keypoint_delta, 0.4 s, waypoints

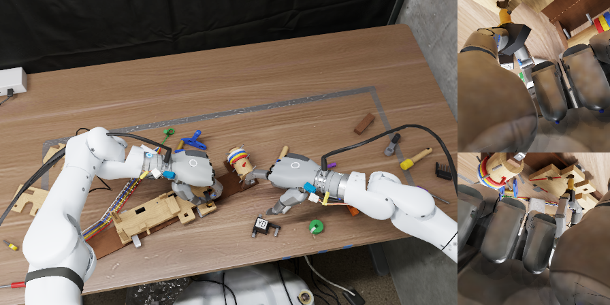R 83 988 400, -39 92 -5, 53 18 -82, 77, tips -73 -118 233, -71 -211 234, -30 -145 134, -9 -147 130, 10 -154 122. L -52 1051 414, 19 98 -10, 88 -12 46, 8, tips -55 159 219, -56 177 222, -30 153 127, -9 155 123, 10 161 115. Camera 1131, 0 88 47, 100 0 0

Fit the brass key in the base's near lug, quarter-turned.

R500500500498499504503501497t500500500i500500500 L502505502487503493502500500t500500500i500500500r500500500
